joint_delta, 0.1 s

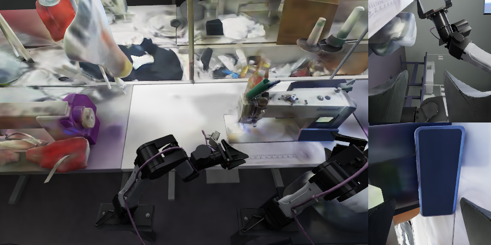R joints -61 101 46 22 -36 60, 308 -583 91, 85 -31 -43, -45 0 -89, 83. L joints -57 124 46 77 12 -90, 215 -189 102, 35 -94 -2, 0 -2 100, 45. Camera -162 23 889, 57 4 -82, 4 -100 -2

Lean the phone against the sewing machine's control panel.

R501501505492494499499 L500500500500500500499
